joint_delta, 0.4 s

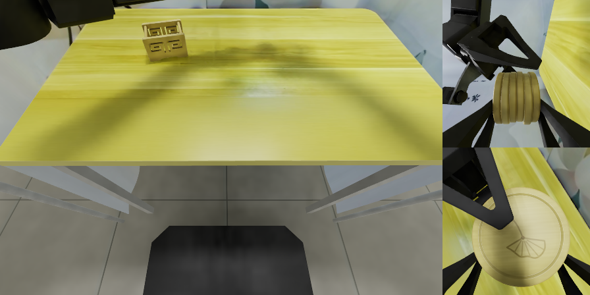R joints -94 29 84 -56 -95 34 71, 722 -136 165, 23 44 -87, 88 -47 0, 99. L joints 89 -15 -101 57 5 10 36, 730 -84 182, 20 -98 -1, 0 1 -100, 55. Torso joints 180. Base. Camera 217 25 310, 49 0 -87, 0 -100 0

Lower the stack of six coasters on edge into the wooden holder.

R496500518500497500489501 L514479493455435507605487 B500500500
